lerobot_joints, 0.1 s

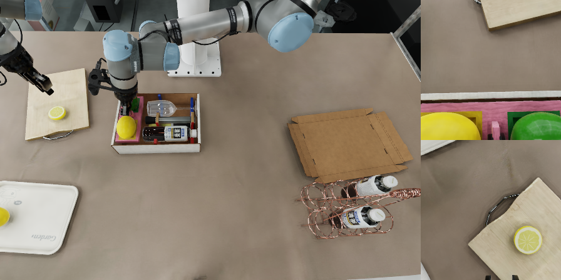R joints 54 -103 128 -84 123 77, 360 -507 204, 0 0 -100, -51 -86 0, 26. L joints -22 -168 -53 -105 -107 13, 399 -256 118, -1 -22 -98, -100 2 0, 9. Camera 855 -9 799, -43 7 -90, 6 100 5
{"right_j1.pos": 54.4, "right_j2.pos": -102.5, "right_j3.pos": 128.3, "right_j4.pos": -84.0, "right_j5.pos": 123.3, "right_j6.pos": 76.7, "right_grip.pos": 30, "left_j1.pos": -22.5, "left_j2.pos": -167.7, "left_j3.pos": -53.4, "left_j4.pos": -105.4, "left_j5.pos": -107.4, "left_j6.pos": 13.4, "left_grip.pos": 10}

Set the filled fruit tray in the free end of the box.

{"right_j1.pos": 54.4, "right_j2.pos": -102.5, "right_j3.pos": 128.3, "right_j4.pos": -84.0, "right_j5.pos": 123.3, "right_j6.pos": 76.7, "right_grip.pos": 30, "left_j1.pos": -21.7, "left_j2.pos": -168.3, "left_j3.pos": -46.7, "left_j4.pos": -111.7, "left_j5.pos": -106.7, "left_j6.pos": 12.9, "left_grip.pos": 0}
